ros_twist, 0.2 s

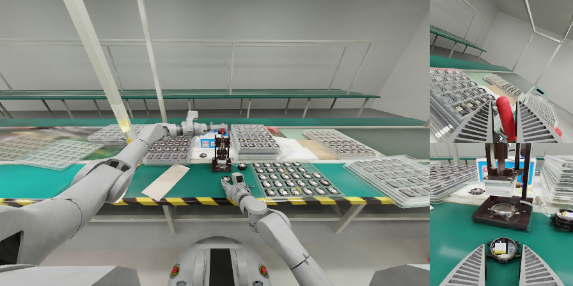R 439 -51 17, 88 20 -43, 23 -97 0, 53. L 582 -25 298, 38 -92 -8, -80 -37 47, 35. Base. Camera -121 25 597, 86 0 -50, 0 -100 0

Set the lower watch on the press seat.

right_twist: {linear: {x: -0.006, y: 0.013, z: 0.067}, angular: {x: -0.01, y: 0.00, z: 0.03}}
right_gripper: {position: 0.044}
left_twist: {linear: {x: 0.000, y: 0.000, z: 0.000}, angular: {x: 0.00, y: 0.00, z: 0.00}}
left_gripper: {position: 0.035}
cmd_vel: {linear: {x: 0.000, y: 0.000}, angular: {z: 0.00}}
